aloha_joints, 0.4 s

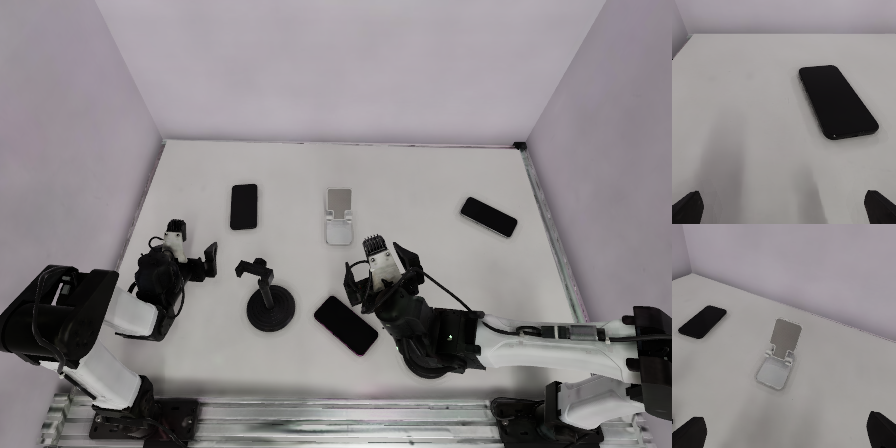R joints 73 90 56 8 53 10, 251 -43 231, 92 28 -27, 33 -93 17, 94. L joints -5 98 15 61 0 -2, 371 366 66, 93 -9 -37, -8 -100 2, 94. Camera -103 34 888, 55 -1 -84, 0 -100 1
[-0.089, 1.710, 0.265, 1.072, -0.004, -0.035, 1.00, 1.267, 1.566, 0.980, 0.141, 0.931, 0.182, 1.00]

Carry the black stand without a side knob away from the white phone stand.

[-0.089, 1.711, 0.265, 1.072, -0.004, -0.035, 1.00, 1.377, 1.660, 1.015, 0.268, 0.930, 0.161, 1.00]
